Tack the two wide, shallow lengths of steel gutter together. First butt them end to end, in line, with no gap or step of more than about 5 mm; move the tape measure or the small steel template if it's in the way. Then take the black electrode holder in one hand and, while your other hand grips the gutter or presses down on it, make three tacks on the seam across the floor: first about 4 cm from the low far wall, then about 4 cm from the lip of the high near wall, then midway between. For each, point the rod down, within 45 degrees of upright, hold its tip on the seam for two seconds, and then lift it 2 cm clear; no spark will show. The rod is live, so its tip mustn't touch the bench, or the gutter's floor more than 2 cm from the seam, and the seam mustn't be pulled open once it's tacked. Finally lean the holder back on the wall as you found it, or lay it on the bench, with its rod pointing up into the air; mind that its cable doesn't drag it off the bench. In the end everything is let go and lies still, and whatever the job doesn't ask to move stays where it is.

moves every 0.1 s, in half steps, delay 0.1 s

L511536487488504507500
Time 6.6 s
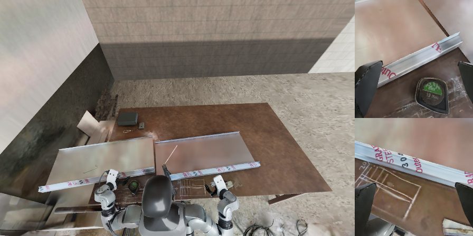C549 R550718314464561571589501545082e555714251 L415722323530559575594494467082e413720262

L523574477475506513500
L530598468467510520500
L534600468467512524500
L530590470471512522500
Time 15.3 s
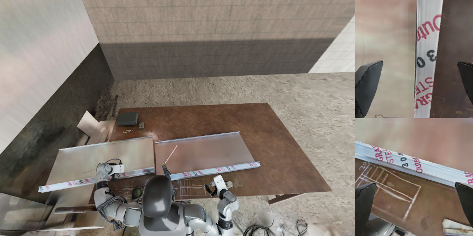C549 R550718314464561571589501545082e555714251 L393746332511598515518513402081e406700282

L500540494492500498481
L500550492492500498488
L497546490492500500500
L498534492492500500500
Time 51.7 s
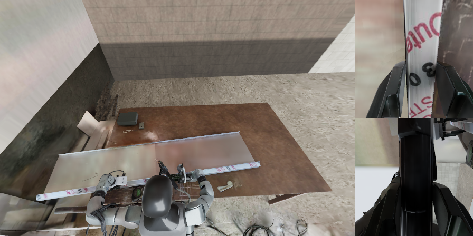C549 R484728320404476488477596485028e543717296 L398756315511599507514506401030e403692270

L506504498
L506504498
R508478492504500504490 L506504498
R513456485506500508490 L506504498
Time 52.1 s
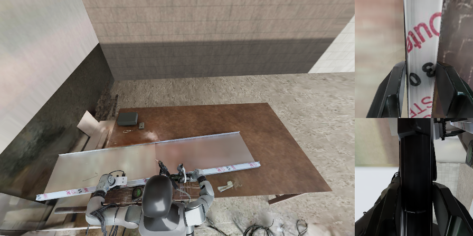C549 R484728319404476488478596485028e543717296 L398756315511599507514506401030e403692270

R511452487515500511490 L506504498
R506452498523502517490 L506504498
R495464516538508508490 L506504498
R489480527550514495490 L506504498
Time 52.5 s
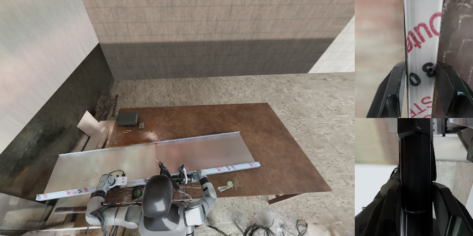C549 R485725317404478486479597491028e546717293 L398756315511599507514506401030e403692270

R484488531555518485490 L506504498
R482488533555520485490 L506504498
R482484533555520485490 L506504498
R482480535555520485490 L506504498
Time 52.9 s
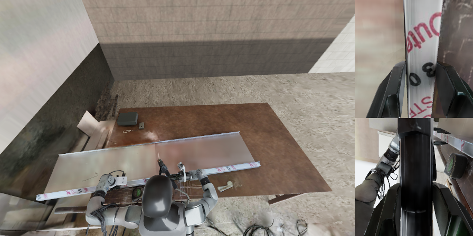C549 R483727320401494490492598518028e548717292 L398756315511599507514506401030e403692270

R482480535553522481490 L506504498
R482480535551522479490 L506504498
R482478533549524477490 L506504498
R482476533547524477490 L506504498
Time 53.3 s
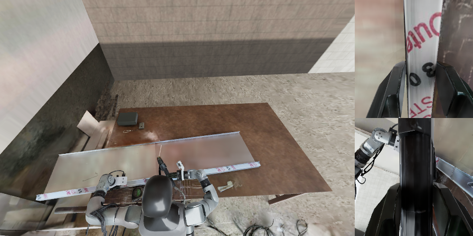C549 R480730325401515501514589543028e549718290 L398756315511599507514506401030e403692270

R482480531545524475490 L506504498
R482482531543524474490 L506504498
R483486527539526474490 L506504498
R483488527537528472490 L506504498
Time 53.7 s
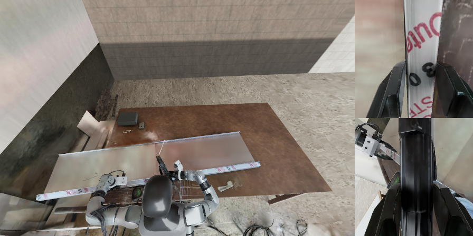C549 R479733328408535518539572557028e549719288 L398756315511599507514506401030e403692270

R485488523535528472490 L506504498
R487490519535528472490 L506504498
R491494515533528472490 L506504498
R493498514533530472490 L506504498
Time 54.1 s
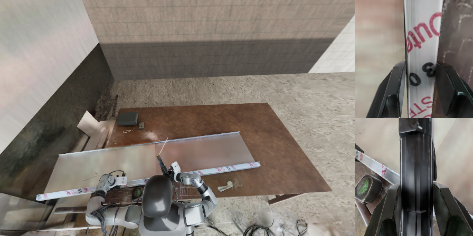C549 R478736330423551538563550560028e546721287 L398756315511599507514506401030e403692270

R499500512534532470490 L506504498
R500500508535532472490 L506504498
R506500504537532472490 L506504498
R510500499537534474490 L506504498
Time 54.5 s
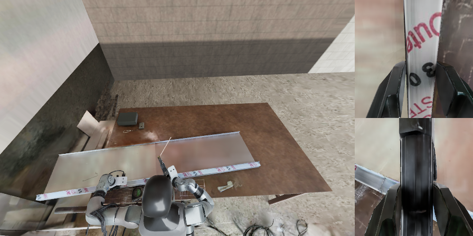C549 R479741331444559558581523554028e542725285 L398756315511599507514506401030e403692270

R516498493539534474490 L506504498
R517496487541532476490 L506504498
R513504483531522488490 L506504498
R507512478522510501490 L506504498
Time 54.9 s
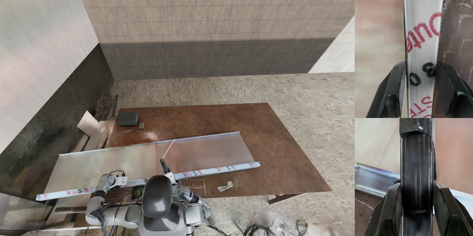C549 R483746328468557576591496542028e538729279 L398756315511599507514506401030e403692270

R497508482513504509490 L506504498
R493504488511502509490 L506504498
R488488499509502514490 L506504498
R490482503509502512490 L506504498
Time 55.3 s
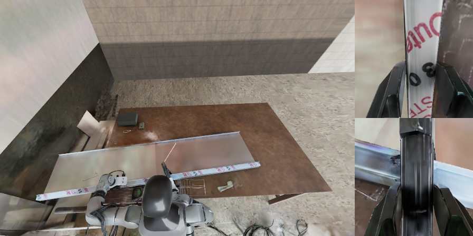C549 R485751324471555579592492539028e540729273 L398756315511599507514506401030e403692270

R490480505507502510490 L506504498
R490480503507500510490 L506504498
R490480503507500510490 L506504498
R490480503507500510490 L506504498
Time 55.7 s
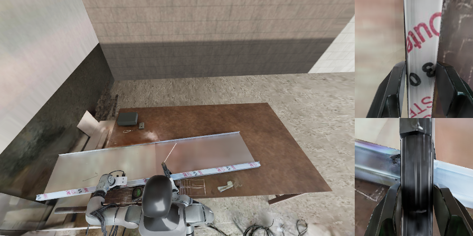C549 R485752324471554579592492539028e541729273 L398756315511599507514506401030e403692270

R492480504507502510490 L506504498
R494484504504502508490 L506504498
R496490502 L506504498
R496494500 L506504498
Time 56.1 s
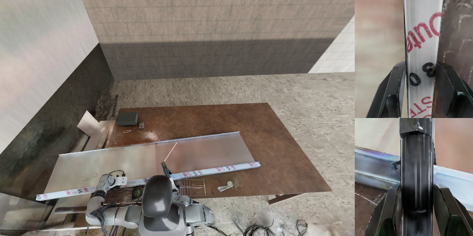C549 R484750324470551580592495538028e541729273 L398756315511599507514506401030e403692270

L506504498
L506504498
L506504498
L506504498
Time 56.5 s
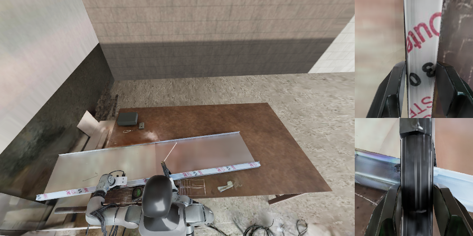C549 R484749324469551580592496538028e541729272 L398756315511599507514506401030e403692270

R504508498504500500490 L506504498
R508514494506500500490 L506504498
R505520490 L506504498
R505524488 L506504498
R503518490 L506504498
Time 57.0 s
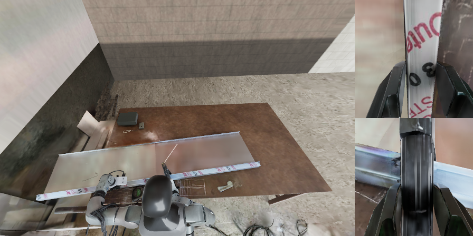C549 R485751323469549582592495538028e542728271 L398756315511599507514506401030e403692270

R504514492 L506504498
R502510496 L506504498
R502508496 L506504498
R502506498 L506504498
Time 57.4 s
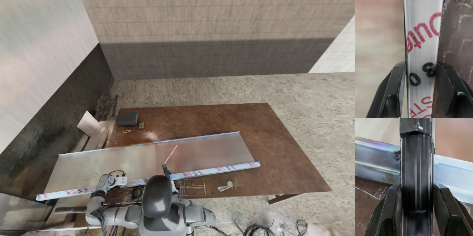C549 R485752322469548582592495538028e542728269 L398756315511599507514506401030e403692270

R502506498 L506504498
R502506498 L506504498
R502506498 L506504498
R502504498 L506504498
L506504498
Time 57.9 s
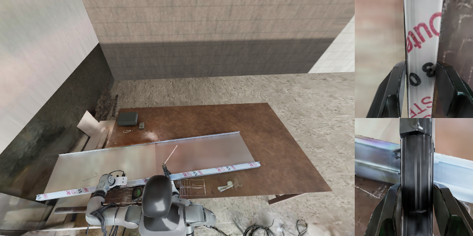C549 R485753322469548582592495538028e543728269 L398756315511599507514506401030e403692270

L506504498
L506504498
R500502500500500500525 L504504498500500498533
R500502500500500500525 L502502500500500500533
R500504498500500500521 L498502496498498500528
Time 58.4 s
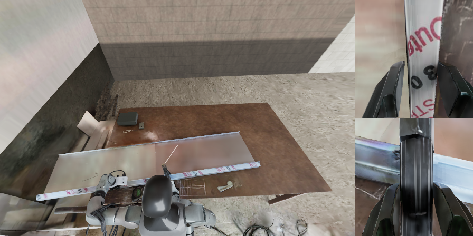C549 R485752323469547583593495537039e543728269 L399756316513599509511508401043e403692270

R502508496 L488502493496494502509
R502508496 L490502493496494502500
R502506496 L490502493496494502500
R500506496 L490502493494494502500
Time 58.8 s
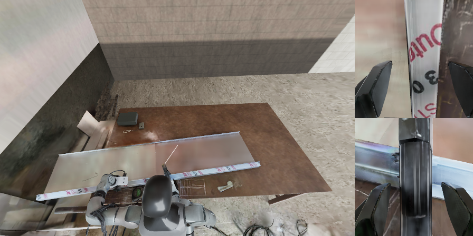C549 R485752323469547583593495537052e543728269 L400756316514599510510508401061e403692270

R500504498 L490502493494494502500
L490500493496494502500
L492502492
L496500498
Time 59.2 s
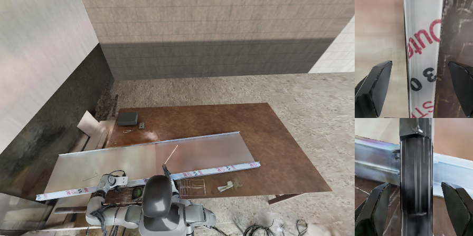C549 R485753322469547582593495537052e543728269 L399757315513599508512506401061e403692270

L500496506
hold
hold
hold
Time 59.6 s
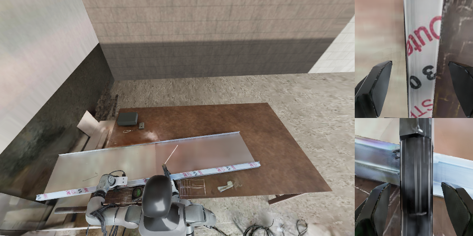C549 R485753322469548582593495537052e542728270 L399756316512599508513506401061e403691270

R493460516496498498500 L500466498
R484420533492496498500 L500430498
R476386541488496501500 L506402508
R478386537486494499500 L520390531512504493500
R489430521490494497500 L512412539518504495500
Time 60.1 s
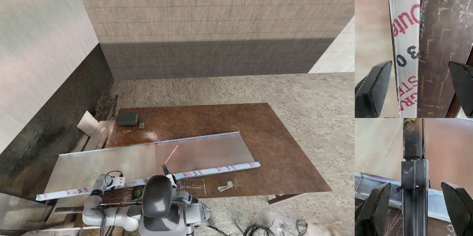C549 R482739329469550581593497538052e535730278 L398747312512599503514501401061e404684269

R500474506494494494500 L497452520510502503500
R510506499496500494500 L498488504
hold
hold
